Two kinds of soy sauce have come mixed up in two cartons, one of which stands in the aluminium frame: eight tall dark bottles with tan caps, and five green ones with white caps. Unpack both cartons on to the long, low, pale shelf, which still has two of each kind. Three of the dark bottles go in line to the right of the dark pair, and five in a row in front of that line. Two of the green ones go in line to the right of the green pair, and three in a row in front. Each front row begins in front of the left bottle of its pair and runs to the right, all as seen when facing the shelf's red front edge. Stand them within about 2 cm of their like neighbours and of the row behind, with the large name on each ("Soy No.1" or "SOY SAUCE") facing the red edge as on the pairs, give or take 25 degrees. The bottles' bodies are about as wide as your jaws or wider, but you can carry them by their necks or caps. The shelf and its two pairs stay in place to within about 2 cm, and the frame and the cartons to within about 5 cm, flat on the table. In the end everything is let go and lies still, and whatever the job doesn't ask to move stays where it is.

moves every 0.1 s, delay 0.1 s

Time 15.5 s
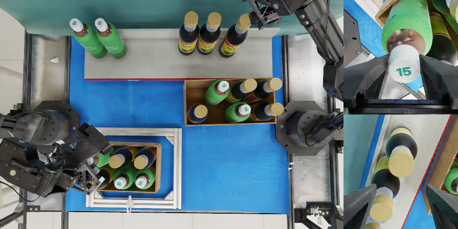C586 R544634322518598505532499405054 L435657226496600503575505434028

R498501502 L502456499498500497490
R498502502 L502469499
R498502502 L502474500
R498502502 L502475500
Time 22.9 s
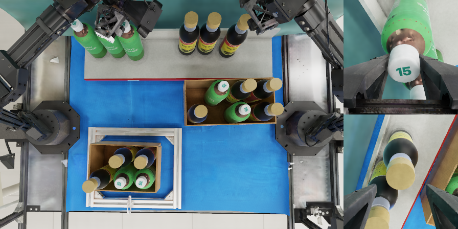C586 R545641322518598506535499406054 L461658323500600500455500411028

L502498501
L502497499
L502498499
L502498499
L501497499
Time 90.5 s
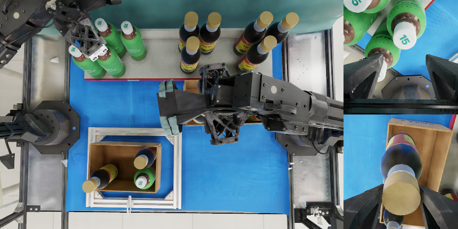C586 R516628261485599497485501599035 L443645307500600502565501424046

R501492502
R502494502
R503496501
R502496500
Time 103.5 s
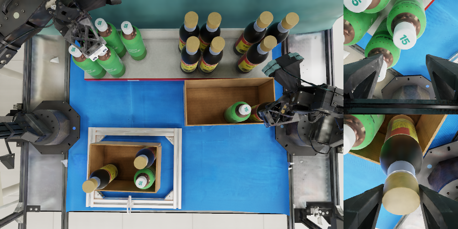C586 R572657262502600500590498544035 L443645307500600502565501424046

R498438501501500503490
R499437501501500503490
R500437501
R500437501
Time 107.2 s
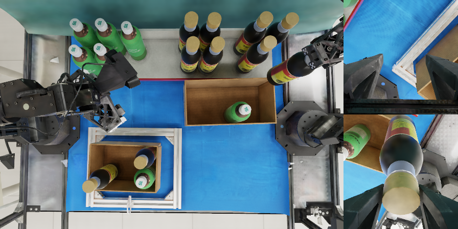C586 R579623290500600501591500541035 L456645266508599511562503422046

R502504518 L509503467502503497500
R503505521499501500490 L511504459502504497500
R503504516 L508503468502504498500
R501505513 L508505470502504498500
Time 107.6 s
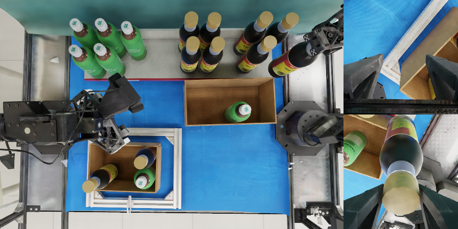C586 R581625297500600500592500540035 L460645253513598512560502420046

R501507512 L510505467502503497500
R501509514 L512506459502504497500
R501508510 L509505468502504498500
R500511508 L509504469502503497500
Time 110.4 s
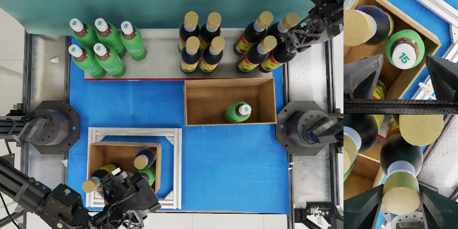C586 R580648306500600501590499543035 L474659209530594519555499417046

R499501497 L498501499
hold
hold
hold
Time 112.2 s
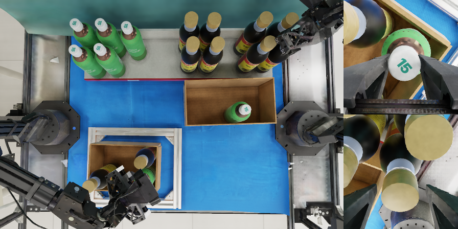C586 R579652307499600502590500543053 L473672209530593519555500416029

R501503502 L501501500500500500472
R500502501
R501489501 L501496500
R500476501 L500491500
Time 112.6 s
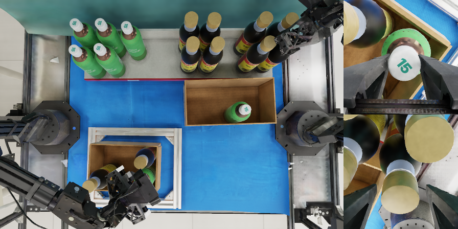C586 R579653307500600501590500543054 L473672209530593519555500416029

R500464501 L500477500
R501460501 L500463500
R501467500 L502452500
R500476500 L503445500498500497490
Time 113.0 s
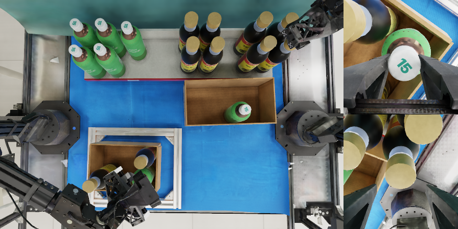C586 R579642307500600500590500544054 L472668209527594521555503416029

R500484500 L502449500498500497490
R501490501 L501446501497500496490
R501495501 L500446501497500496490
R500498501 L500447502497499496490
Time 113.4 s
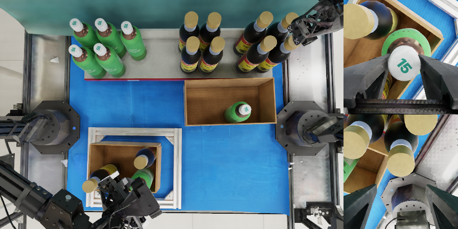C586 R579637307500600500590500544054 L473656208526594521554504416029

L500460502498499496490
R500499502 L500465503498499496490
R500499502 L500468503498500496490
L500469503498500496490
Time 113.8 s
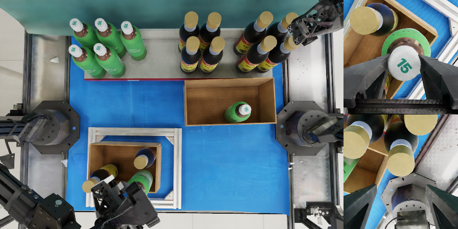C586 R579636307500600500590500544054 L472645208526594520554503416029

L500472503498500497490
L500475502498500497490
L501477502498499497490
L501480502499499497490
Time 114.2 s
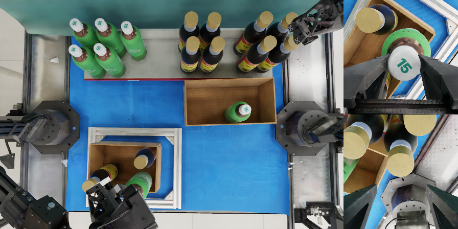C586 R579636307500600501590500544054 L472640208527594520554502416029

L501480502499500497490
L501481503
L501483502
L501486502
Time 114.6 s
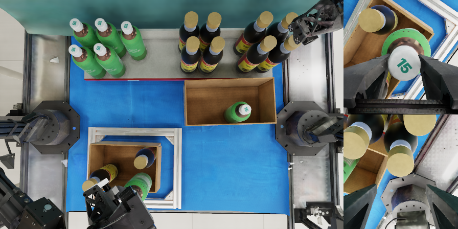C586 R579636307500600501590500544054 L472637208527594520554502416029

L501488502499499497490
L501489503
L501490502
L501490502
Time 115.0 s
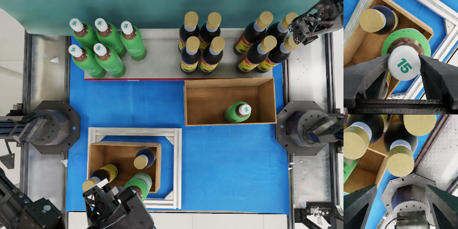C586 R579636307500600501590500544054 L472636208527594520554502416029

L500491502
L500493502
L499495502
L499496502
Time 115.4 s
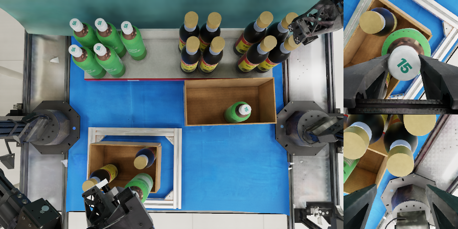C586 R579636307500600501590500544054 L473635208529594520554501416029

L499496502
L499497501
hold
hold
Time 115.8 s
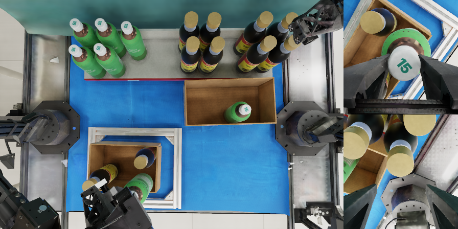C586 R579636307500600501590500544054 L473634208529594519554500416029

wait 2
R499500498500498502494 L506500499
R498500496501496503494 L512500497
R496500493501494504500 L522502498
R495502489502492505500 L530507501
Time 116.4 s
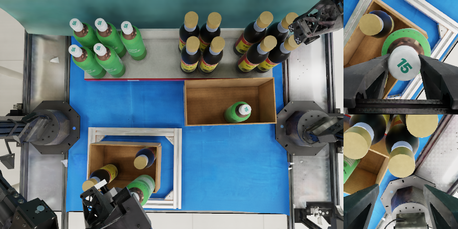C586 R578636307498600502589501546048 L474632208531593518554498416029

R492503486502489506500 L534508508
R491504484502487507500 L536507514
R488505482502485508500 L534507523501499502490
R487505480503485508500 L532508529
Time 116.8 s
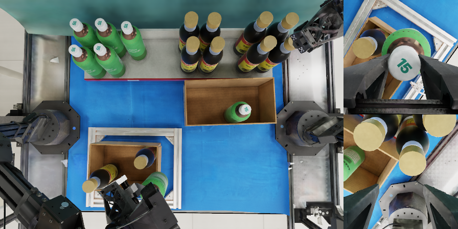C586 R576636304489599504582506557048 L485632212531593519554499416029

R490505485502489505500 L521508521
R490505484502489506500 L515508524
R489506483502486507500 L512507528
R490505484501488506500 L510507524
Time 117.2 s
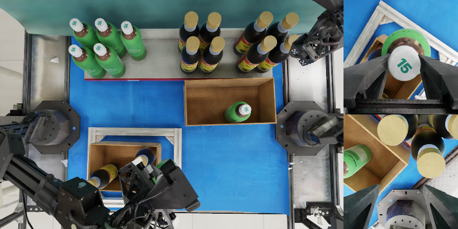C586 R573637299479598506570511570048 L493632222530593519554499416029

R489506483501488506500 L505509532
R489507482501487507500 L500509534
R488507482502487507500 L497506534
R488507482502488507500 L494504537
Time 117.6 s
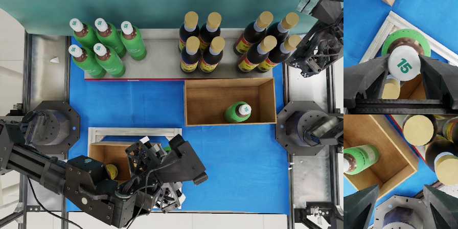C586 R570637294470595506559514580048 L494634234529594520555500417029

R488508481502487507500 L492505538
R488508481502486507500 L492506539500501500490
R487508481502487507500 L492507540
R487509480502487507500 L491507540
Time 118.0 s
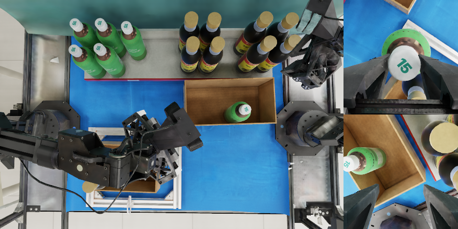C586 R567638290462592505546514587048 L493635246530593520555500416029

R487509480502486507500 L491508540
R488510481501486507500 L491508539
R488510481501487507500 L491509539500501501490
R488510481501487507500 L491509539
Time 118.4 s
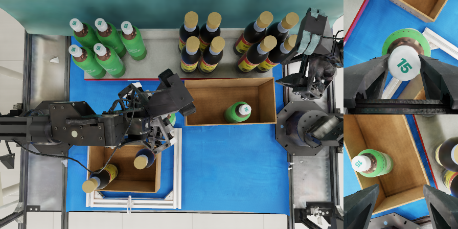C586 R563640284453588502531514594048 L490637261530593520554501416029

R490509485500491505500 L493508527
R491509486500491505500 L494509527
R490510484501490505500 L495510529
R489510482501488506500 L495512535
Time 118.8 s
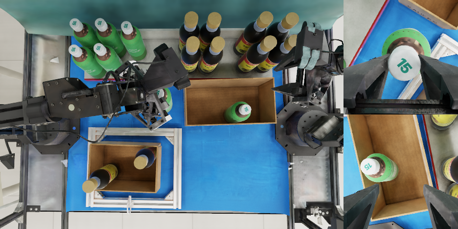C586 R560641280447585499518512598048 L488638273530593520554501416029

R491509485500491504500 L495510528
R491510486500492504500 L496511529
R491511485500491505500 L497513530
R490512482500489505500 L498515535499500501490
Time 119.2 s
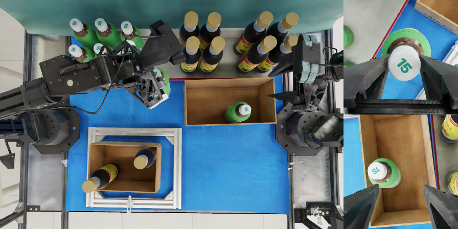C586 R557643276441581496505509599048 L486640285531593520553501415029

R492510486499492504500 L498515528
R492511487500492504500 L500518529
R492512486500491504500 L501520531
R491513484500490504500 L502520536
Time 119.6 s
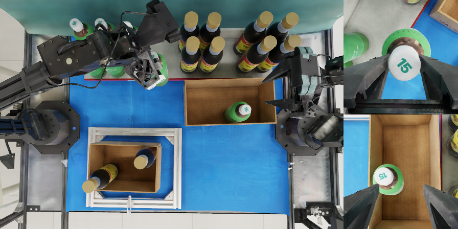C586 R555645273438578492496507600048 L484642295530593521554502416028

R493511487499493503500 L502515527
R493512487499493503500 L502514528
R493514486500492503500 L503515530
R493514486500492503500 L504516532
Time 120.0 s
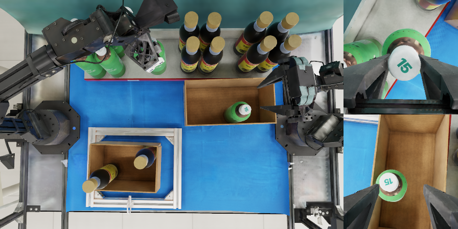C586 R553648269434575488486503599048 L484646307529593520554502416028

R493515486500492503500 L501516535499499500490
R494516487499493503500 L501515532
R494516488499494502500 L502515526
R495516489498495501500 L503515519
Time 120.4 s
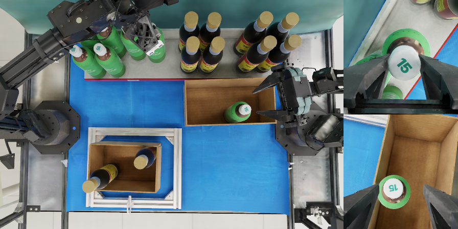C586 R551651266432572485478499597048 L482650319528594521555503416028

R496516490498495501500 L502514515
R497515491498496500500 L503513511
R498513493498498499500 L503511508
R498514494497498499500 L502511505
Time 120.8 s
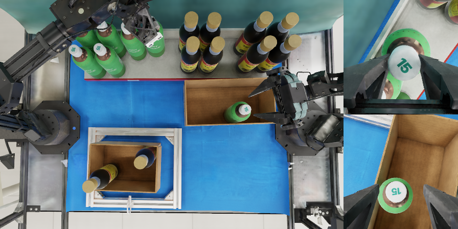C586 R550654265432571483474498597048 L482652323528593522555503416028

R498515495497499499500 L502510502
R499515495497499499500 L502512502
R499515496497500499500 L501514501
R499515495497499499500 L500515501
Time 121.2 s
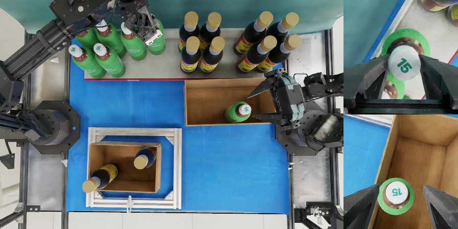C586 R550657265432571483473497596048 L482653325529593522555503416028

R499513495497499498500 L500515500
R499510496497499498500 L500512500
R499508496497500498500 L501511498
R500508495497500499500 L502510498
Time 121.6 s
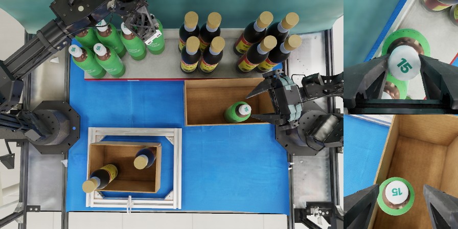C586 R550658265432571483473497596048 L481654326529593522555503416028

R500507495497499499500 L502510498
R500506495497499499500 L502510498
R499505496 L502508498
R499504497 L501505499
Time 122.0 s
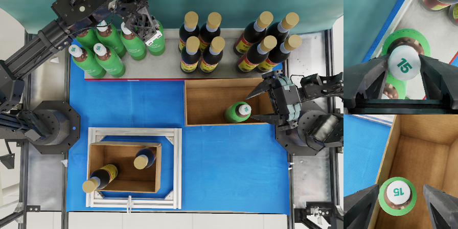C586 R550659264432571482473499596048 L481656325529593521555502416028

R500502498 L501503500
L500501500
hold
hold
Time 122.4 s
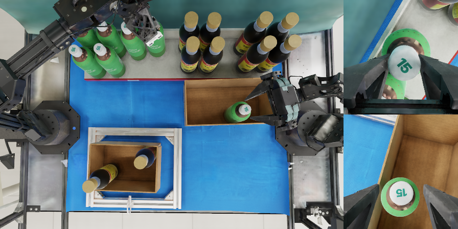C586 R550660263433571480472500596048 L482657325529594520554501416028

hold
R500511500 L500504500
R499523501 L499509500
R499530501 L499511500
R499530501 L500511500
R499523501 L500508500
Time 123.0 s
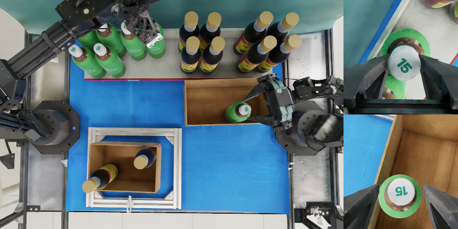C586 R550668263433571480472500596048 L481660325529594520555501416028

R499517500 L500505500
R500509500500501500460 L500503499500501500519
R500504499500500500460 L499503498500501501519
R500501500500500500467 L499504498499500501516
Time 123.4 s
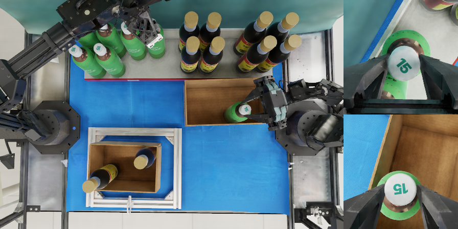C586 R550673263432571481473500596031 L482661325530593520554501416037

R500501500500500500473 L499503499
R500501500500500499473 L499502498
R500501500500500499473 L499502498
L499502499
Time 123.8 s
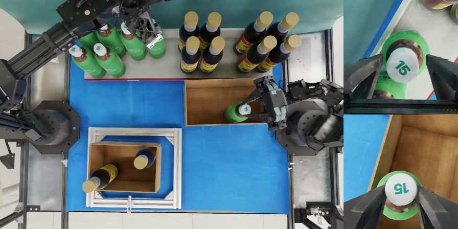C586 R550673263432571481473500596028 L482661325530593520554501416046

R500496500 L499488500
R500491499 L499475499
R500477500 L501461500
R499464500 L501455501
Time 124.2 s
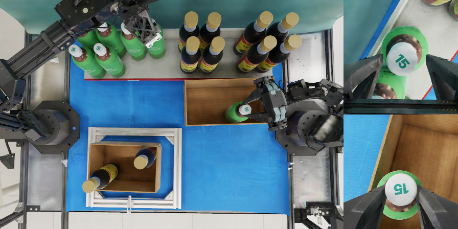C586 R550673263434573480473501596028 L481657325528594519554501416046

R497452501501500503490 L501462501
R496447501502500504490 L502473501
R497451502502500504490 L502484502
R498451501502500504490 L502491502
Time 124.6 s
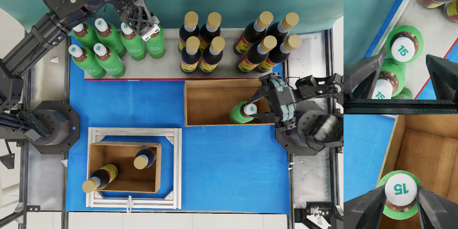C586 R551661263436574479472503596028 L481646324529594519554501416046

R498451501502501504490 L502496502
R498453501501501504490 L503498503
R498464502502501504490 L503498503
R498469502501501503490 L502498502
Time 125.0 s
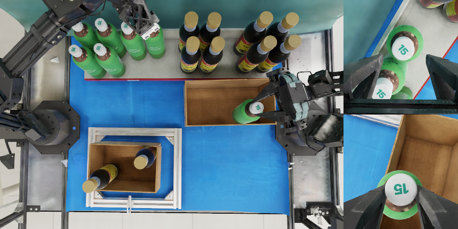C586 R550649262435573479472502596028 L481644325529594519554501416046

R498470502501501503490 L502498501
R497471501501501504490 L502499502
R498474502501501504490
R498477502501501503490
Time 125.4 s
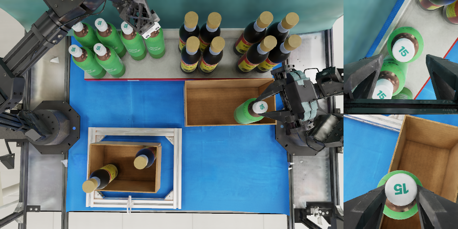C586 R550643262435573479471502596028 L481644325529594520554501416046

R498479502501501503490
R498479502501501503490
R498480502501501503490
R499480502501502503490
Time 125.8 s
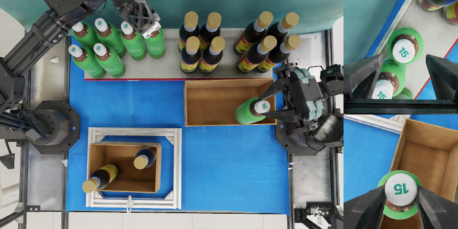C586 R550639262436573479471502596028 L481644325529594520554501416046

R499482502501502503490
R498485502501502504490
R498487502501501504490
R498487502501501503490
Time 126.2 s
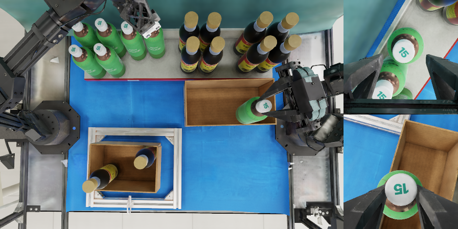C586 R550638263436574479471502596028 L481644325529594520554501416046

R498487502501501504490
R498488502501501504490
R499490501501501503490
R499493500
R500496500
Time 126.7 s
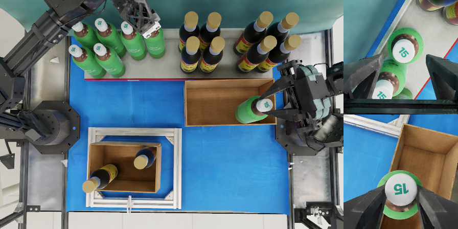C586 R550636263434572480472501596028 L481644325529594520554501416046

hold
hold
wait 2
R492499502500501500490 L497499495
R485498506500503500490 L494497491501500499500
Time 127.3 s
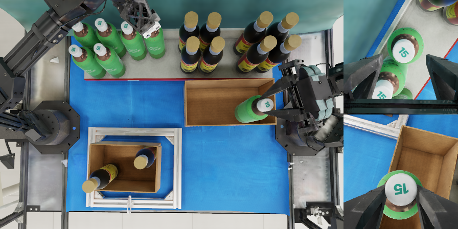C586 R550635263433572481473500596028 L481644325529594520554501416046

R474498509500504500490 L490495483501500498500
R467498511500505500490 L487490477502499497500
R462499513500505499490 L486489472502500497500
R460499515500506500490 L487490470502500497500
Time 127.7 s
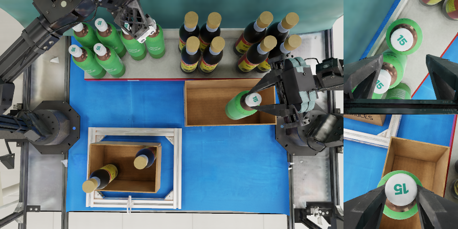C586 R539634267431571485480501598028 L477643320530593522556501417046

R467499512501504500490 L489493474
R467499512501505500490 L489494475502500498500
R465499513501506500490 L487494473502500498500
R463499514502506500490 L487494471502501497500
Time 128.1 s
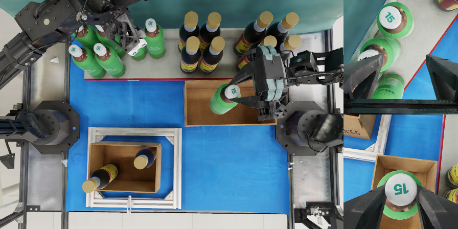C586 R528634272431571489487502599028 L473640313532592524557501418046

R462499515502506500490 L486494470501501497500
R462499515502506500490 L486495471501501497500
R461499516502506500490 L486496470
R473498510502504501490 L491499478
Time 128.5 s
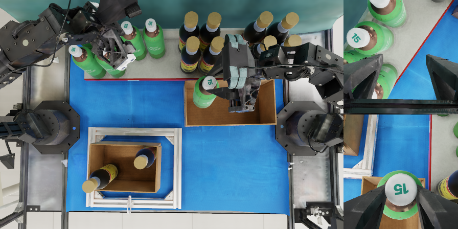C586 R513634278431572496497503600028 L468637303536590525557501418046

R474498510502504501490 L490500478501501499500
R469498512502505501490 L488501475501501499500
R463499515502506501490 L486499471501501498500
R475497510503504501490 L491500478
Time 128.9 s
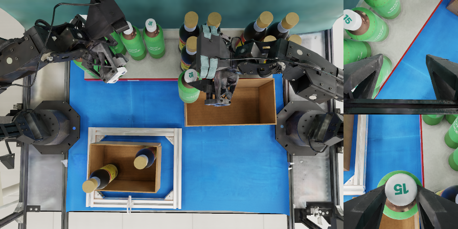C586 R502636282431572500504503600028 L463636295538589527557500418046

R475498511503505501490 L491501478
R470498513503506501490 L489502475500501500500
R466499516503507501490 L487502471500502499500
R465500517503507501490 L487503469
